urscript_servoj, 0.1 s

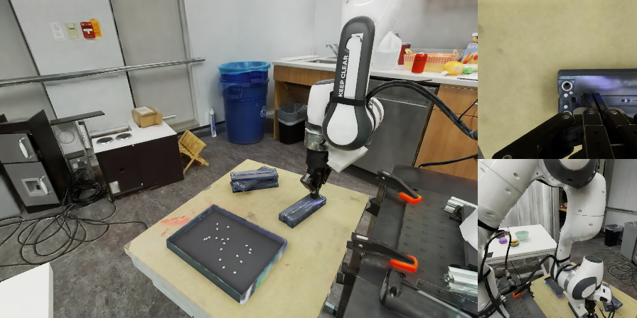R joints -24 41 -2 -143 -22 184 11, 378 -150 -74, 0 0 -100, 24 97 0, 5. Camera 180 489 398, 54 -70 -47, -81 -59 -4
servoj([-0.4135, 0.7117, -0.0421, -2.4952, -0.3885, 3.2097, 0.1919])
rq_move(241)

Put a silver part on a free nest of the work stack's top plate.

servoj([-0.4128, 0.7115, -0.0421, -2.4963, -0.3848, 3.2106, 0.2001])
rq_move(210)
